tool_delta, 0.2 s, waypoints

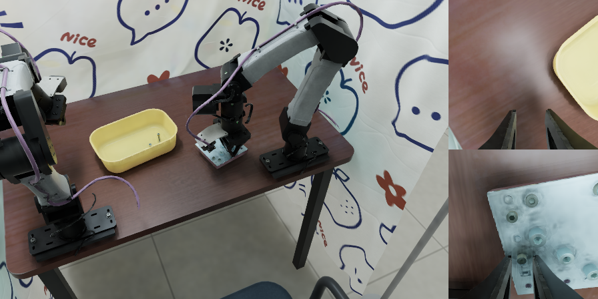R 21 777 768, 0 100 0, -47 0 88, 18. L -436 665 763, 3 91 42, 100 0 -7, 24. Camera 828, 0 71 70, 100 0 0

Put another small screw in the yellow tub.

R500500503501499501499 L500500500500500500501
